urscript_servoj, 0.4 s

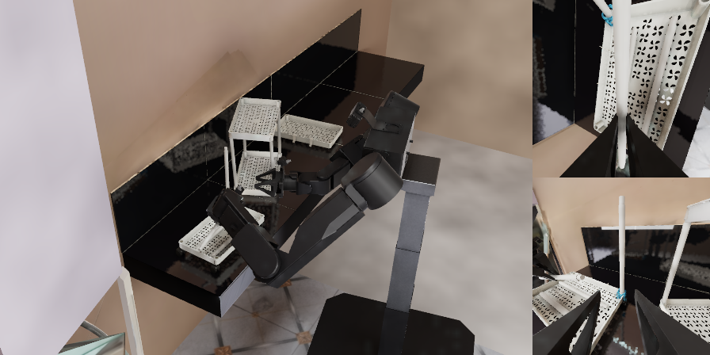R joints -23 33 68 -110 -35 -52 -1, 553 -99 160, 97 25 -2, 25 -97 0, 47. L joints 45 -27 -43 84 19 -57 -55, 618 109 120, 40 -33 -86, -90 5 -43, 10. Torso joints 80. Base. Camera -41 1552 1380, 27 -78 -56, -95 -32 0
servoj([-0.4022, 0.5706, 1.1880, -1.9254, -0.6171, -0.9096, -0.0220]) # right
rq_move(135) # right
servoj([0.7785, -0.4747, -0.7547, 1.4671, 0.3362, -1.0032, -0.9542]) # left
rq_move(231) # left
set_torso([0.080])
set_base([0.000, 0.000, 0.0000])

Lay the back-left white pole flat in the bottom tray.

servoj([-0.3970, 0.5717, 1.1839, -1.9311, -0.6171, -0.9096, -0.0266]) # right
rq_move(133) # right
servoj([0.7969, -0.4188, -0.8261, 1.4545, 0.3362, -1.0126, -1.1011]) # left
rq_move(255) # left
set_base([0.000, 0.000, -0.0005])
